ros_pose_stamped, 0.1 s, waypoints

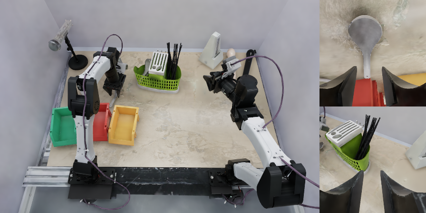R 368 -193 279, 86 50 -10, 51 -86 -1, 30. L 419 250 42, 4 -4 -100, -26 -96 3, 41. Camera -152 11 975, 47 0 -88, 1 -100 0
right_pose: {position: {x: 0.3678, y: -0.1929, z: 0.2788}, orientation: {x: -0.716, y: -0.193, z: -0.646, w: 0.178}}
right_gripper: {position: 0.0302}
left_pose: {position: {x: 0.4187, y: 0.2499, z: 0.0424}, orientation: {x: 0.991, y: -0.132, z: 0.021, w: 0.015}}
left_gripper: {position: 0.0407}

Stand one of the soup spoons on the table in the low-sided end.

right_pose: {position: {x: 0.3683, y: -0.1932, z: 0.2795}, orientation: {x: -0.719, y: -0.194, z: -0.643, w: 0.181}}
right_gripper: {position: 0.0305}
left_pose: {position: {x: 0.4150, y: 0.2526, z: 0.0325}, orientation: {x: 0.992, y: -0.128, z: 0.007, w: 0.002}}
left_gripper: {position: 0.0396}
